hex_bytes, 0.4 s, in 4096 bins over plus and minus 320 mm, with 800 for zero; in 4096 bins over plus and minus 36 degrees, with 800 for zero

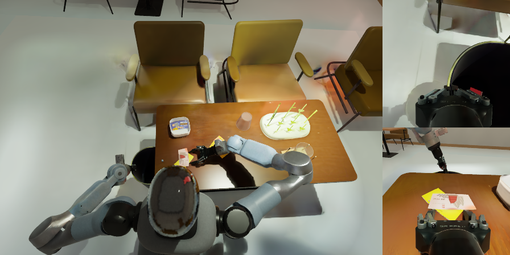R 11 1173 460, -85 53 -6, -8 -1 100, 67. L -350 1275 439, 2 90 43, 99 -8 13, 4. Camera 1778, 1 87 50, 100 -2 0

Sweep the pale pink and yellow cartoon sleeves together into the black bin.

84480086A8008008005CD800800800800800800FFF
